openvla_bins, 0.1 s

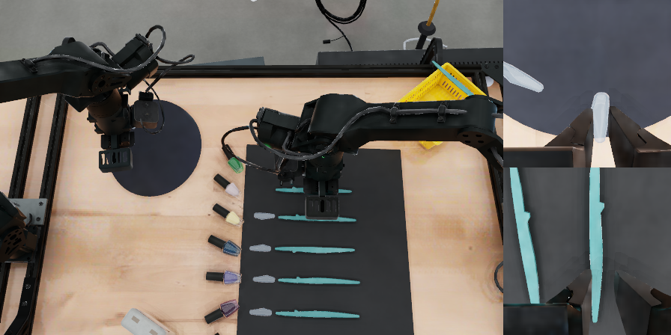R 124 27 897, 5 37 93, 4 -93 37, 14. L -242 -50 929, 1 39 92, 11 92 -39, 8. Camera 887, -2 -37 -93

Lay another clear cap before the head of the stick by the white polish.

130 125 128 127 129 131 41 128 128 128 128 128 128 4
